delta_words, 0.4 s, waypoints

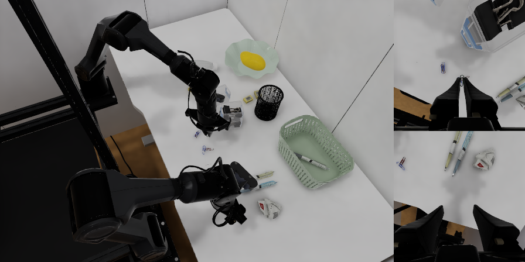R 67 775 267, 9 99 15, 66 5 -75, 64. L 33 819 528, 7 100 -3, 90 -8 -44, 7. Camera 883, -1 84 54, 100 1 0

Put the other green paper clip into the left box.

R right 0 tipaway 0 open 1 L left 1 up 20 away 96 tipaway 2 cw 17 close 6
